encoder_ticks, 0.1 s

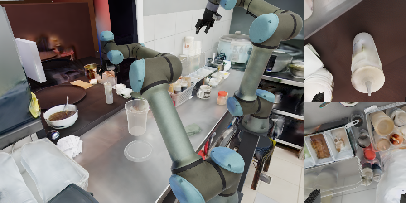R joints 52 -97 82 -96 -83 -18, 506 -493 487, 36 -11 -93, 30 95 0, 87. L joints 67 -42 43 -115 -94 7, 881 69 246, 35 -20 -92, 50 87 0, 87. Camera -100 873 732, 53 -70 -48, -80 -61 0
2644,941,2985,953,1103,1842,87,2813,1568,2541,737,982,2131,87

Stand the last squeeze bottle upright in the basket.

2644,941,2985,953,1103,1842,88,2818,1576,2532,739,980,2135,87
